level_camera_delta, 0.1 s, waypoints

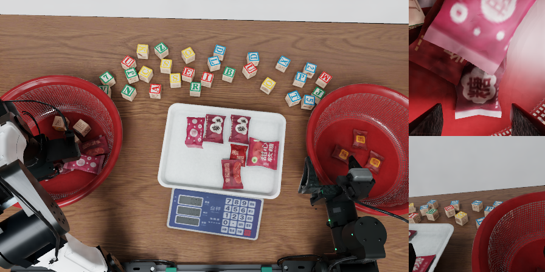R 305 727 215, -6 7 100, 99 9 6, 100. L -363 872 237, -2 100 0, 39 1 -92, 53. Camera 913, 4 94 35, 100 -4 0

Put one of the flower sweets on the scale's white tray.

R500500500500500500501 L504523490498502497502
